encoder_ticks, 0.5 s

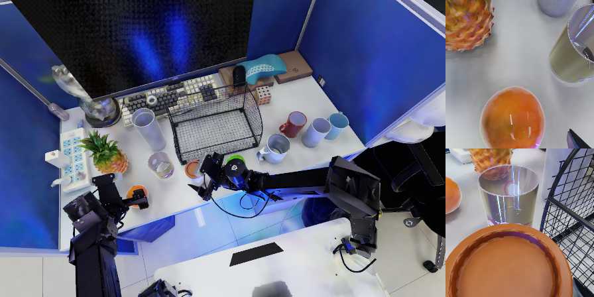R joints 51 119 63 37 -5 -4, 340 146 80, 51 78 -36, 84 -55 0, 88. L joints 22 66 41 -25 18 16, 308 371 116, 66 -7 -75, -2 -100 7, 87. Camera 67 120 773, 44 -11 -89, -24 -97 0
2633,3406,2761,2469,1993,2008,88,2297,2803,2510,1769,2257,2230,87

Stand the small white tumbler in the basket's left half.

2634,3408,2760,2480,1998,2013,88,2297,2803,2510,1769,2257,2230,88
